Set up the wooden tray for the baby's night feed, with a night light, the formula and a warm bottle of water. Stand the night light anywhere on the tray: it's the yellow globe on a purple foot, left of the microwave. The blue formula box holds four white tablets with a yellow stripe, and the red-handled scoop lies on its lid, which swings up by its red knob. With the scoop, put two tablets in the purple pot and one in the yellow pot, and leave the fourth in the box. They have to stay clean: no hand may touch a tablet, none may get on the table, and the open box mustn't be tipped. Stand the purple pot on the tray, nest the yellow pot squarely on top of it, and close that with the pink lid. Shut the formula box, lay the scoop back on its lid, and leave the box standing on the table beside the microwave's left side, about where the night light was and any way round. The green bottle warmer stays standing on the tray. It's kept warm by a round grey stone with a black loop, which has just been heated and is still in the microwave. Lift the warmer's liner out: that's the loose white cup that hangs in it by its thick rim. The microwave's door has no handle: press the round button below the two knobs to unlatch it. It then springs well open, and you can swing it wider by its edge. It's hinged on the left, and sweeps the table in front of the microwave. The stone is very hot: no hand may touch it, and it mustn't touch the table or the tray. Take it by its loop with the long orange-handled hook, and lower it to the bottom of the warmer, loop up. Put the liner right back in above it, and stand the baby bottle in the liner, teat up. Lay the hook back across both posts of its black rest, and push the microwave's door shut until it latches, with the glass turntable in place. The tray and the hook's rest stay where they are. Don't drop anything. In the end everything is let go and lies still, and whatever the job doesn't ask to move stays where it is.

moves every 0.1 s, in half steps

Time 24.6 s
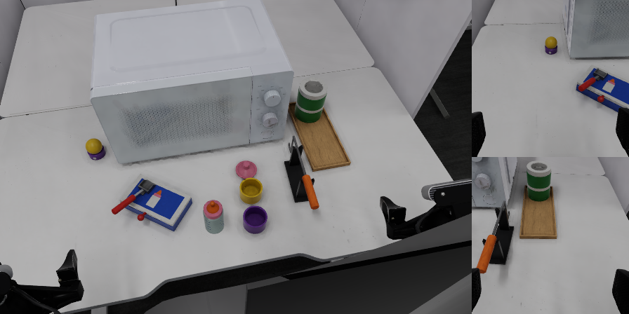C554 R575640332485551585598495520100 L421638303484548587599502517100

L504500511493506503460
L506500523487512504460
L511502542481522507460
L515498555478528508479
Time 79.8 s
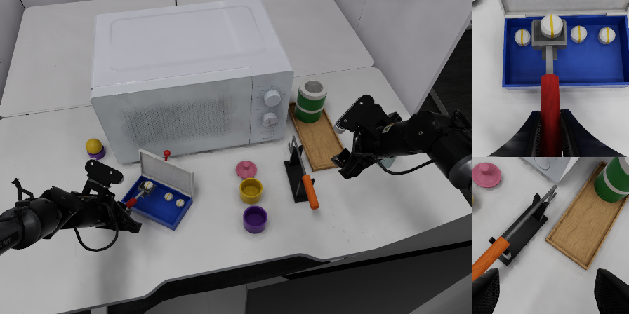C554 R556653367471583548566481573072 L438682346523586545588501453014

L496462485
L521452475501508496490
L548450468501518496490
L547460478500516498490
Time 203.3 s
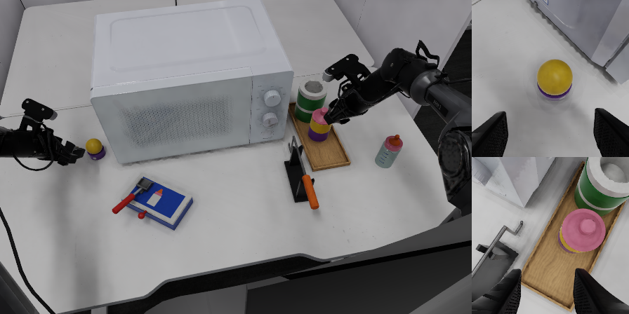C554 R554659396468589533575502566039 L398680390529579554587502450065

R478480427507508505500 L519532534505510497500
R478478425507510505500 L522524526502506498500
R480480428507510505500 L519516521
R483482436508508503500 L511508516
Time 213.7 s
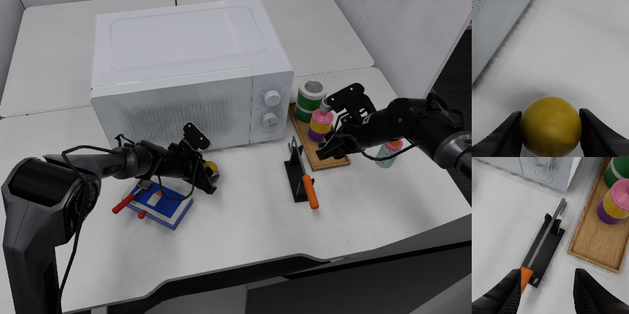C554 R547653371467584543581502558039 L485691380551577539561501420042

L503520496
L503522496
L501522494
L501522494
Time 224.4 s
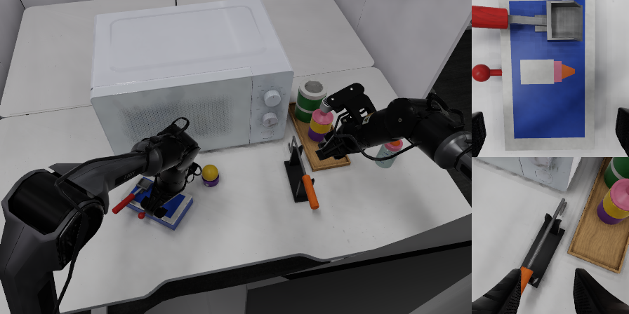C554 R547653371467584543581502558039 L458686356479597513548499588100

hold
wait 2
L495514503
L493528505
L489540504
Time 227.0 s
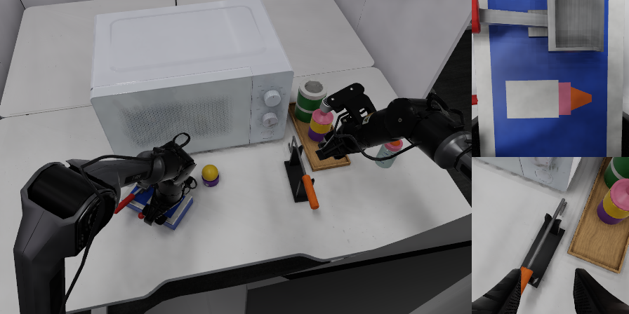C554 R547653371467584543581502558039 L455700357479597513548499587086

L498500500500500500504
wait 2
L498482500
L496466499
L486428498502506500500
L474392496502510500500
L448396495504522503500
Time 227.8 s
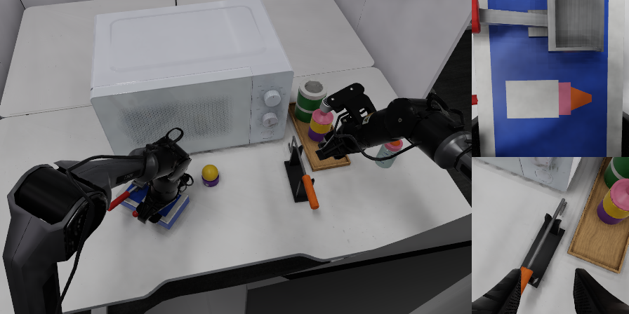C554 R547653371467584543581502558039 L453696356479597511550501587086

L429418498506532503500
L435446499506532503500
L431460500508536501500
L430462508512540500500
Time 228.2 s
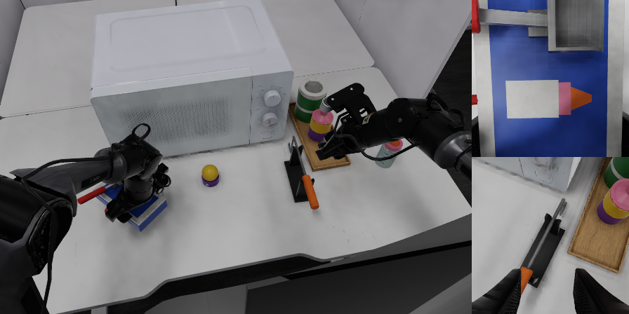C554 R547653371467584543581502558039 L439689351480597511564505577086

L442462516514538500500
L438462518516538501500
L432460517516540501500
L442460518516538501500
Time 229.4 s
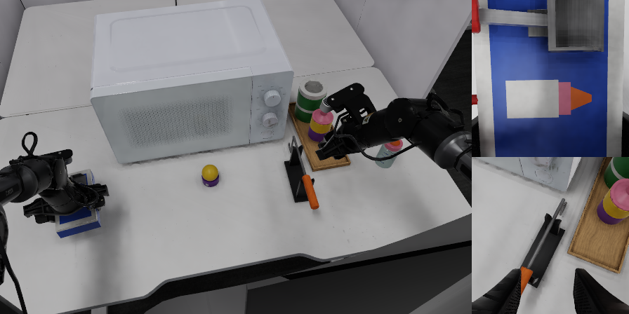C554 R547653371467584543581502558039 L407689348492598518596502528086

L458458580524532502500
L463458595524530504500
L467458608524528504500
L471458607522528504500
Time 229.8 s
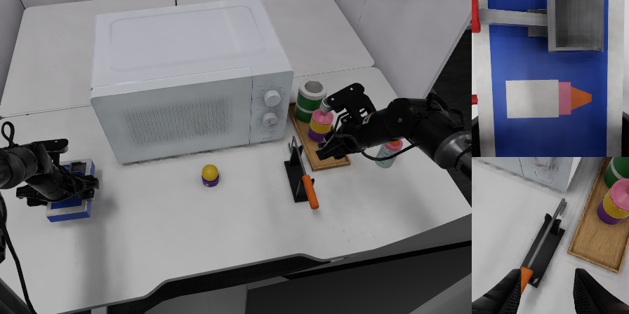C554 R547653371467584543581502558039 L402690358497598522599500511086

L477456612522526502500
L482458615520524501500
L487458609520520501500
L491454612520520503500
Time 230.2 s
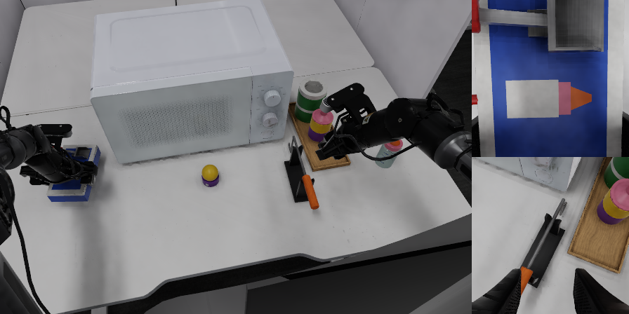C554 R547653371467584543581502558040 L399691371501597523600499498086

L490452616520520503500
L491450610520518503500
L491460608518518501500
L494468603516518501500
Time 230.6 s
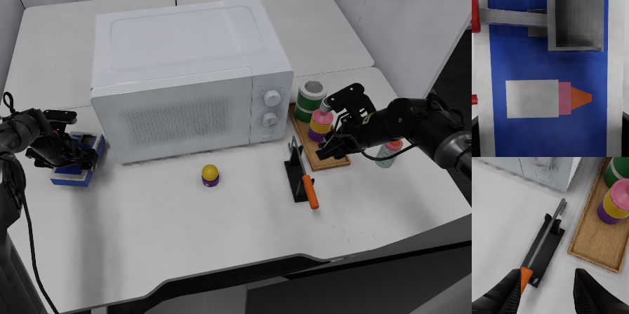C554 R547653371467584543581502558040 L397694383504597522599499488086

L499466585516514501500
L501472565516508503500
L503474551516504503500
L504466547516504503500
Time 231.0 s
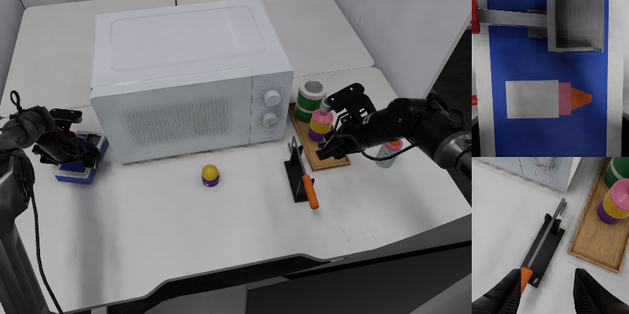C554 R547653371467584543581502558040 L396699388506598520599498484086

L504466545516504503500
L505474541514502502500
L506480538514502502500
L506482534512502502500
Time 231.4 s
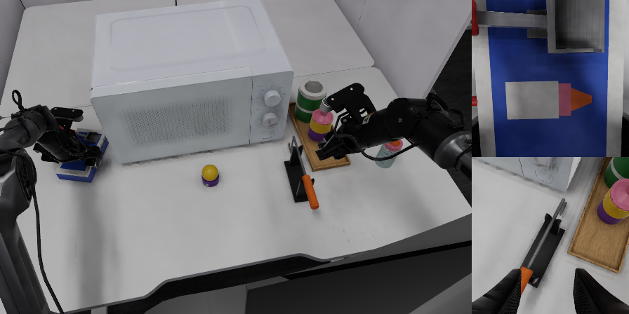C554 R547653371467584543581502558040 L396700390505598521599498483086

L507486532510502502500
L505490529510502502500
L505496527508502503500
L508500526508502503500
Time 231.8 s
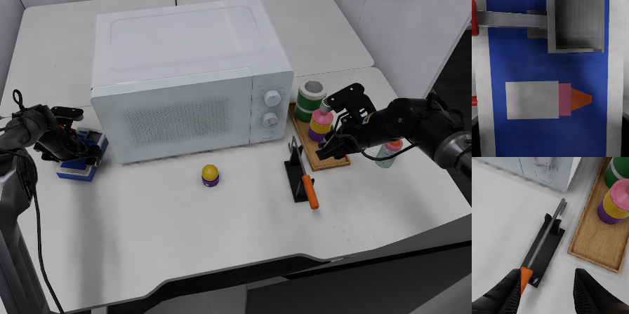C554 R547653371467584543581502558040 L396700391505597522599499483086

L508500524508502501500
L508498524508502501500
L508498524508502501500
L506498523508502501500
L506498523508502501500
L508500524508502501500
L506500523508502501500
L506498523508502501500
L508498524508502501500
L506498523508502501515
L506500523508502501515
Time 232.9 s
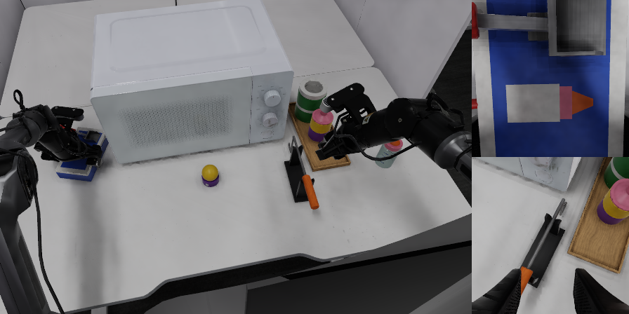C554 R547653371467584543581502558040 L396701392505597523599499483095

L508498522506502501509
L509492516
L510490514
L508490514
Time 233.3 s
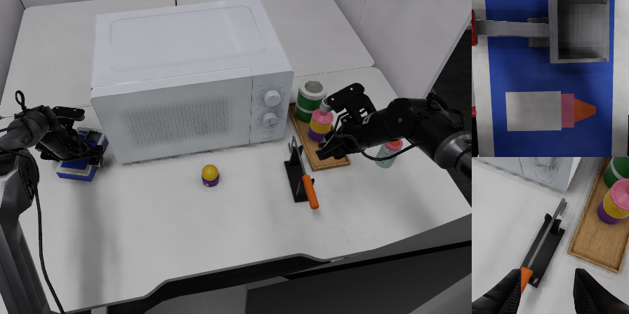C554 R547653371467584543581502558040 L396701392504597523599500483100

L508490514
L508490514
L508490512
L508492512
L508492510
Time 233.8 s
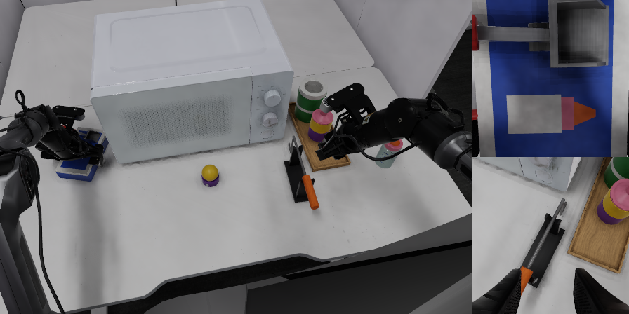C554 R547653371467584543581502558040 L396701393504597524599500483100

L507492507
L507494507
L507492509
L507494507
L507492507
L507492507
L507494507
L507492509
L507492509
L509494508
L507492507
L507494507
L507492509
L507494507
L507494507
L509494508
L507492507
L507492507
L507494507
L507492507
R484506499500498498525 L506476503
R469510501498496498525 L504460499
R449518503496492497512 L502434486504500501500
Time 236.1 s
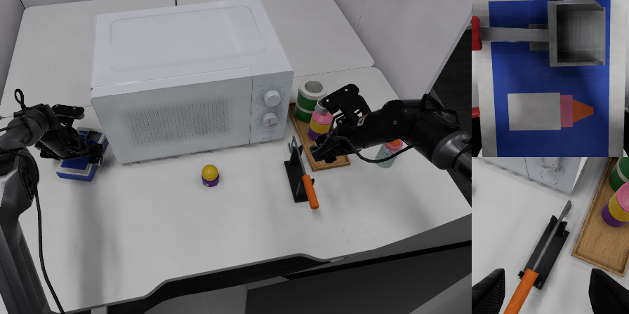C554 R544653370467585542580501560064 L396699393504597524598500483100

R436526507495492495500 L501414474
R427524510495490495500 L498408463506498501500
R449512512498496498500 L499438471
R447512513498494498500 L499450457506496499500
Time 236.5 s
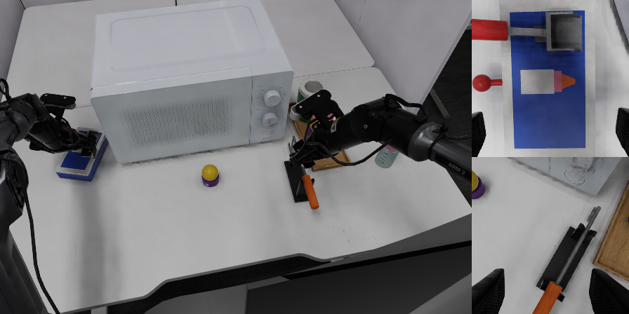C554 R534658370468587537577502564064 L396686389503596527599501483100

R437516511497492495500 L504452442511494498500
R423520513497490495500 L505444434514492498500
R441514510498494498500 L505450458516492499500
R441514510498494498500 L505450458518492499500
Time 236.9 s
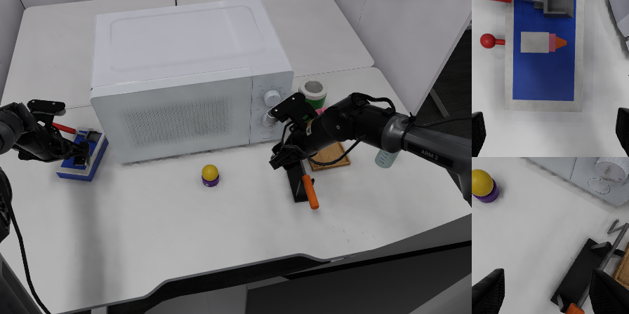C554 R524662371468589533573501568064 L397680379502595532599502487100

R435516511496492497500 L509448449520490499500
R423520511497490495500 L509444439520488499500
R441516510496492497500 L506454456518492499500
R440518508497492495500 L506454456518492499500
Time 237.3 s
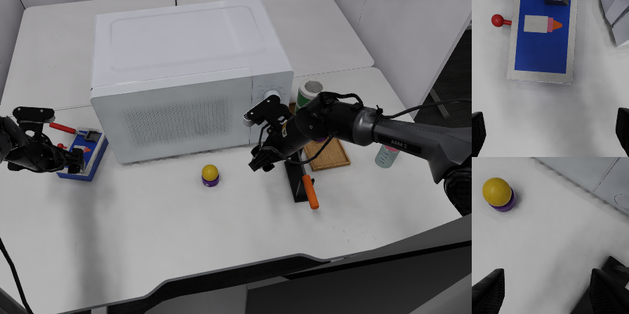C554 R514665372469590529570501571064 L398672369501592540600503493100

R434520509497492495500 L507452446520490499500
R422524507495490495500 L509446437521488498500
R444518505495492495500 L506456454516492499500
R444518505495492495500 L506456454518492499500
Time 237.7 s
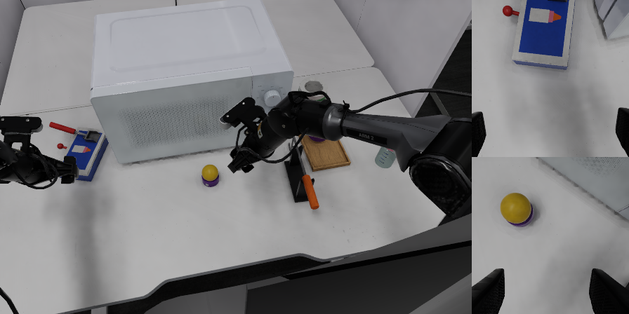C554 R504668373469591526566501575064 L399666361499588547600503497100

R438522504493492495500 L507452446520490499500
R426526503493490493500 L509446437522488500500
R445520501495492495500 L506458454516490499500
R455526502495494495500 L506460456516492499500
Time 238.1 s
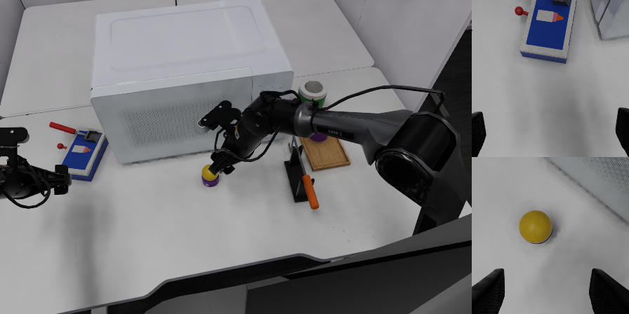C554 R493672373470593522562502578064 L400659351496584555600503503100

R464528506496496497500 L506462456514492498500
R466532506 L508464453514494498500
R469528505496498497500 L511470459511496496500
R471520505 L512476466509496495500
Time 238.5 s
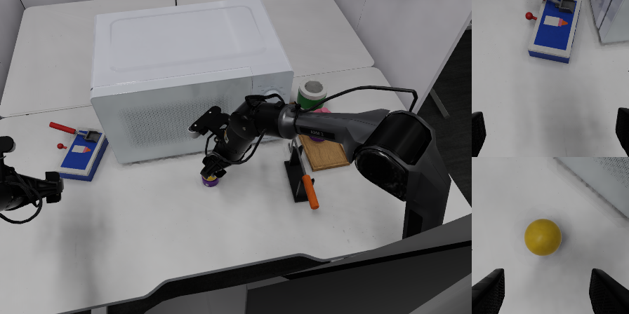C554 R488678374472594519561502580064 L399652344493579561600503508100

R475512506 L510484475507498497500
R485512504 L510486479507498497500
R489512504 L509488481
R489514506 L509488483505498497500
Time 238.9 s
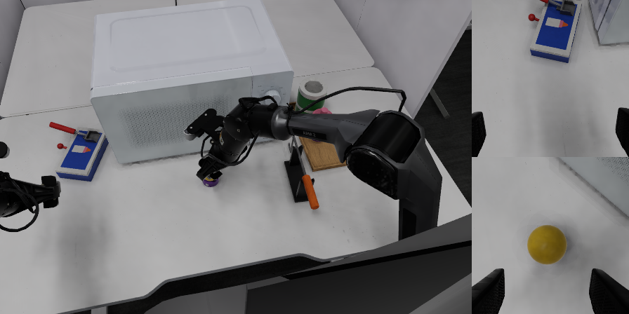C554 R487680374472594518561502580064 L400650341492577563599503510100

R489514506 L509488483
R488512508 L509488483505498497500
R488510508 L509488483505498497500
R491506507 L510492490
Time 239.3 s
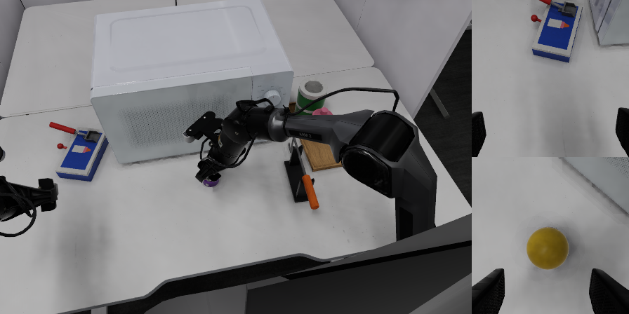C554 R486683375472594518561502580064 L400649338491576564599502511100

R491502505 L509496493
R493500505 L509498497
R493498505 L509498497
R493498505 L508498499
R493500505 L506498499
R493498505 L507498497
R493498505 L506498499
R493498505 L508498499
R495498503 L508498499
R495498503 L508498499
R495500503 L507498497
R495500503 L507498497
R495498503 L506498499
R495498503 L508498499
R495498503 L508498499
R495500503 L506498499
R496498501 L506498499
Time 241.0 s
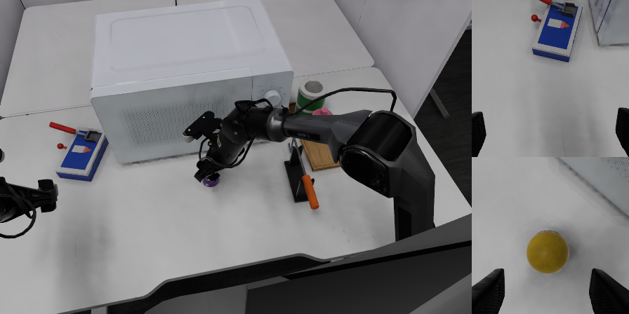C554 R485683375472594518561502579064 L400648338491576565599502512100

R498498502 L506498499
L508498499
L508498499
L506498499
L506498499
L506498499
L506498499
L506498499
L508498499
R495512503 L508498499
R491524505 L506498499
R488536508500498500500 L506498499
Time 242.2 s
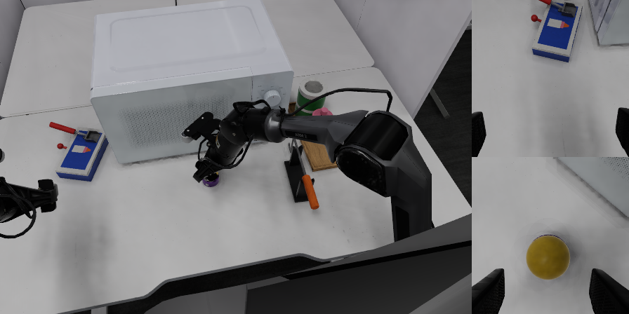C554 R484685376472594519561503579064 L400648338491576565599502512100

R488538508 L506498499
R488534508 L508498499
R490526508 L506498499
R493520507 L506498499
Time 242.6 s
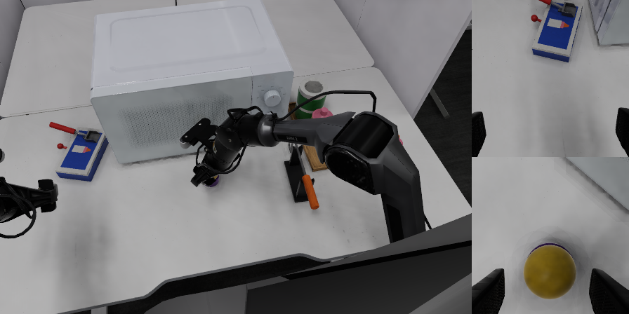C554 R482690377472594518561503580064 L400648338491576565599502512100

R495516507 L506498499
R495516507 L508498499
R495516507 L508498499
R497516506 L506498499
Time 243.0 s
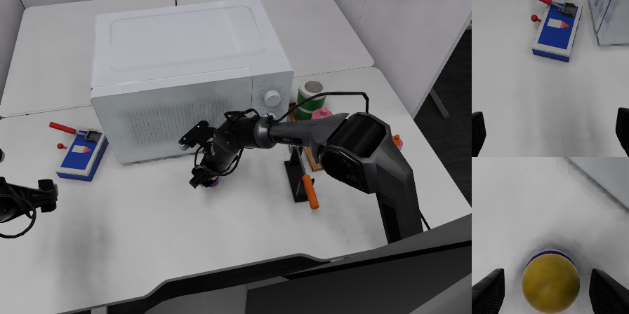C554 R481693378472594518560503580064 L400648338491576565599502512100

R499512506 L506498499
R499506504 L506498499
R501502504 L506498499
R502500502500500500495 L506498499
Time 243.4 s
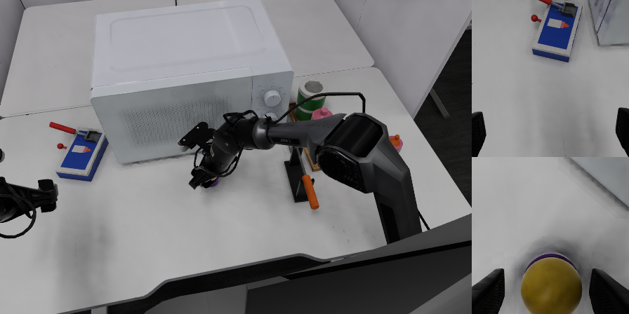C554 R481694378472594518560503580063 L400648338491576565599502512100

R502500502500500500495 L506498499
R502500502500500500492 L508498499
R502502502500500500492 L508498499
R504502503500500500492 L506498499
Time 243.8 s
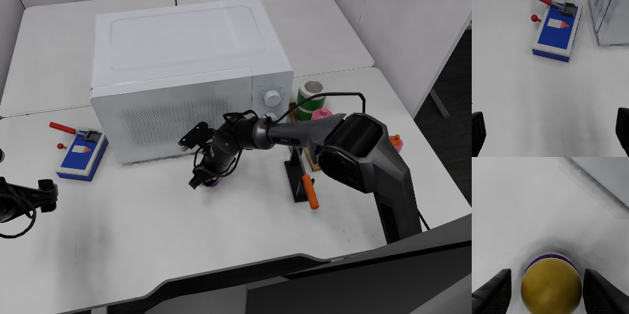C554 R481694378471594518560503580052 L400648338491576565599502512100

R504500503500500498492 L506498499
R504500503500500498492 L506498499
R504502503500500500492 L506498499
R504502501500498498492 L506498499
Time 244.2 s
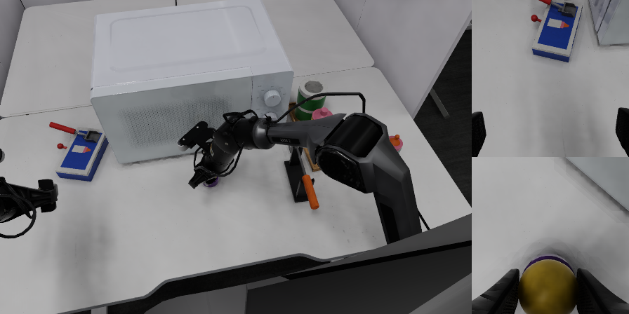C554 R480694378471594519560503580042 L400648338491576565599502512100

R504502501500500498492 L508498499
R504502501500500500495 L508498499
R504502499500500500495 L506498499
R504502501500498498506 L506498499
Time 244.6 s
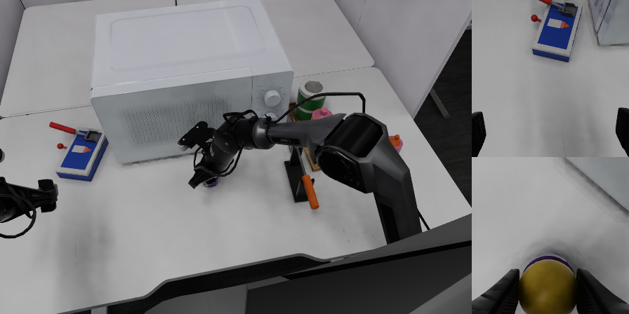C554 R480694378471594519560503580042 L400648338491576565599502512100

R504504501 L506498499
R504504499 L506498499
R504502499 L506498499
R504502501 L506498499
R504504501 L508498499
R504502499 L508498499
R504502499 L506498499
R504504499 L506498499
R504502501 L506498499
R504502501 L508498499
R504502499 L506498499
R504504499 L506498499
R504504499 L506498499
R504502499 L508498499
R504502499 L506498499
R504504499 L506498499
R504502499 L506498499
R504502499 L508498499
R504504499 L506498499
R504504499 L506498499
R504502501 L506498499
R504502501 L508498499
R504502499 L508498499
R504502499 L506498499
R504488501 L506498499
R504472499 L506498499
R515436495 L506498499
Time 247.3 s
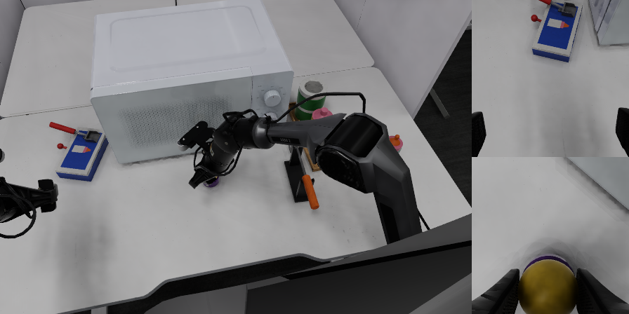C554 R481693378472594518560502580042 L400648338491576565599502512100

R524400492 L506498499
R551388485 L506498499
R577394477 L506498499
R590420473500502502500 L506498499
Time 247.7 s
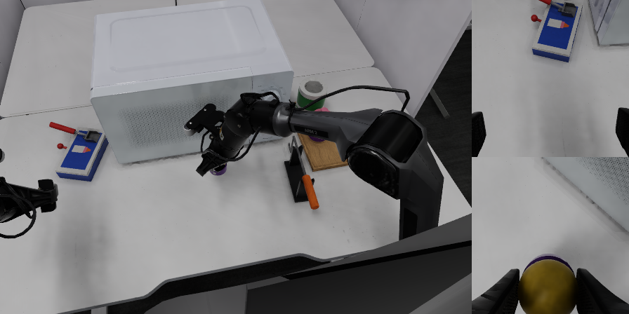C554 R486677376471594520559501581042 L400648338491576565599502512100

R594446474 L508498499
R587458477 L506498499
R588468485 L506498499
R589474491 L506498499
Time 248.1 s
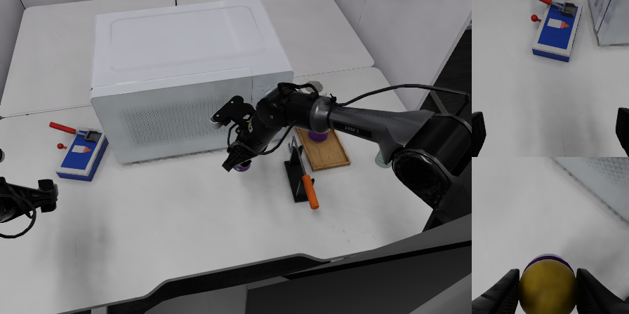C554 R502668373471594520560502580042 L400648338491576565599502512100

R590478497500500500500 L508498499
R591486502 L508498499
R592492508 L506498499
R590496509 L504498499
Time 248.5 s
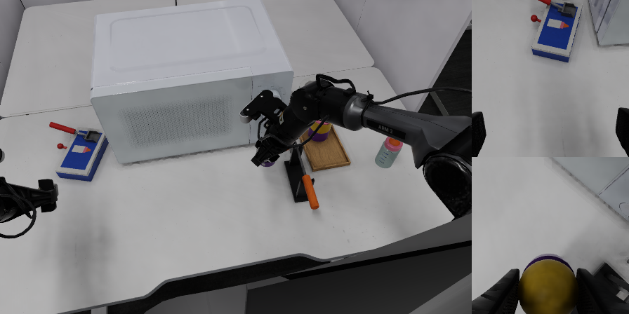C554 R516666375471593521561501580042 L400648338491576565599502512100

R589498511500500500500 L506498499
R589500511 L506498499
R587502513 L506498499
R584508517500500502500 L504498499
